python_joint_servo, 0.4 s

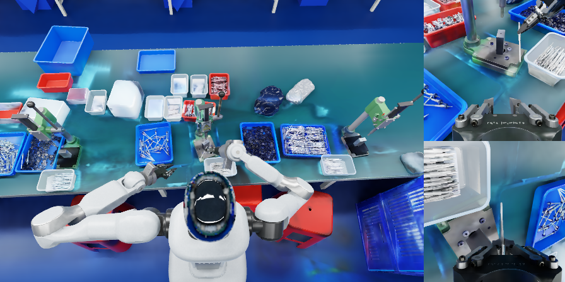R joints -31 52 -24 114 -61 28 -56, 469 4 140, 41 52 -75, -11 84 52, 6. L joints -46 5 122 -129 -62 16 1, 368 185 135, 53 -53 -67, -70 -71 1, 27. Camera -143 11 1407, 47 -3 -88, -3 -100 2
right.servo_j([-0.539, 0.909, -0.420, 1.984, -1.060, 0.487, -0.980])
right.gripper.move(0.006)
left.servo_j([-0.799, 0.090, 2.126, -2.250, -1.085, 0.279, 0.013])
left.gripper.move(0.027)

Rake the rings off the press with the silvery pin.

right.servo_j([-0.428, 0.932, -0.539, 1.967, -1.267, 0.500, -1.055])
right.gripper.move(0.000)
left.servo_j([-0.752, 0.086, 2.074, -2.249, -1.089, 0.275, 0.015])
left.gripper.move(0.028)
